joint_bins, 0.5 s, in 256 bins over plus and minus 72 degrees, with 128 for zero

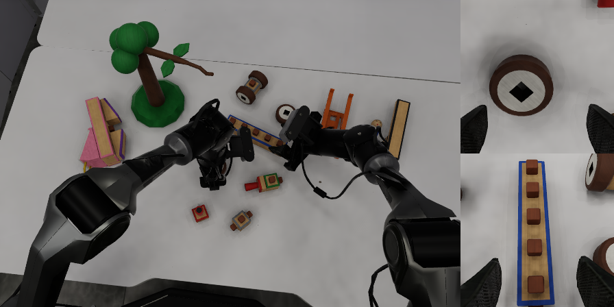R joints 10 128 -81 66 40 -110, 458 -88 63, 26 65 -71, 94 -35 3, 55. L joints -37 132 -101 4 67 37, 368 64 42, -4 7 -100, -96 -28 2, 75. Camera 108 -23 870, 34 5 -94, 15 -99 0

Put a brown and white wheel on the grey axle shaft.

128 128 128 128 128 128 142 128 128 128 128 128 127 194
